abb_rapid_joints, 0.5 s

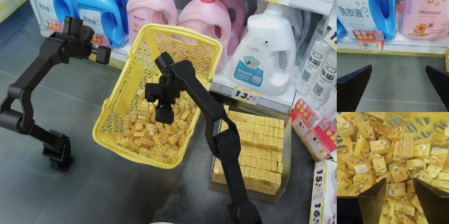R joints 52 126 128 -77 -15 -56, 262 56 169, -4 36 -93, 94 33 9, 42. L joints 1 70 73 -44 0 0, 352 357 277, 76 1 -65, 2 -100 0, 86. Camera -406 -253 1064, 58 24 -78, 38 -92 0
T_ROB_R: MoveAbsJ [52.0,125.8,128.2,-76.5,-15.0,-56.1], vmax, fine, tool0;
T_ROB_R: g_MoveTo 41.6;
T_ROB_L: MoveAbsJ [1.1,69.7,73.1,-43.8,0.2,0.2], vmax, fine, tool0;
T_ROB_L: g_MoveTo 86.0;

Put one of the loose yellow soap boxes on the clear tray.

T_ROB_R: MoveAbsJ [51.9,126.4,126.7,-74.5,-16.3,-56.7], vmax, fine, tool0;
T_ROB_R: g_MoveTo 41.5;
